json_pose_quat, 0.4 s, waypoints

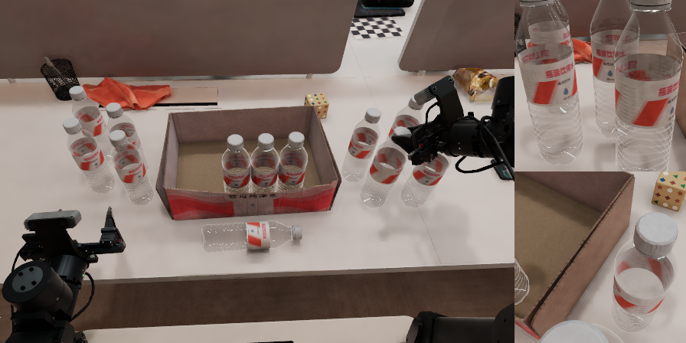R 334 -298 263, 67 48 -56, 56 -83 -3, 32. L 248 309 154, 100 4 -7, 4 -100 0, 87. Camera -119 8 714, 64 -4 -77, -5 -100 1
{"right": {"position": [0.334, -0.298, 0.263], "rotation": [0.150, -0.847, -0.254, -0.443], "gripper": 0.032}, "left": {"position": [0.248, 0.309, 0.154], "rotation": [0.011, -0.733, -0.014, -0.680], "gripper": 0.087}}

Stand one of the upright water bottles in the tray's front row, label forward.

{"right": {"position": [0.343, -0.294, 0.289], "rotation": [0.137, -0.833, -0.259, -0.470], "gripper": 0.000}}
